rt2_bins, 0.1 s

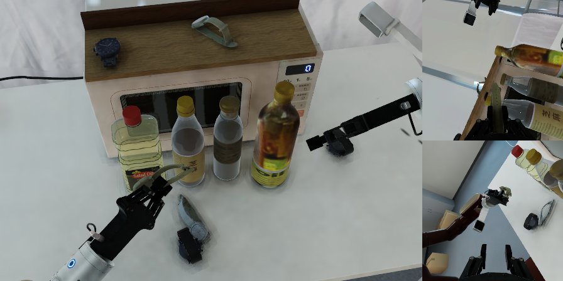R 472 -131 300, -3 92 -39, 53 -32 -78, 30. L 506 100 191, 55 -77 30, 3 -35 -94, 14. Camera 110 90 833, 59 -11 -80, -18 -98 0

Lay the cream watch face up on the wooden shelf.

0 128 129 129 130 128 128 152 126 116 132 132 118 124 255
